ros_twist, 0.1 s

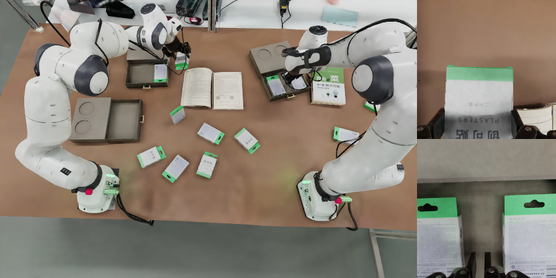R 568 -433 47, 0 0 -100, 31 -95 0, 13. L 671 159 98, 12 -29 -95, -1 -96 29, 72. Camera -168 -12 1073, 35 1 -94, 3 -100 0

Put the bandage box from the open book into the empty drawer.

right_twist: {linear: {x: 0.003, y: -0.005, z: -0.034}, angular: {x: 0.00, y: 0.00, z: 0.00}}
right_gripper: {position: 0.013}
left_twist: {linear: {x: -0.119, y: 0.117, z: -0.004}, angular: {x: 0.11, y: 0.01, z: 0.95}}
left_gripper: {position: 0.071}
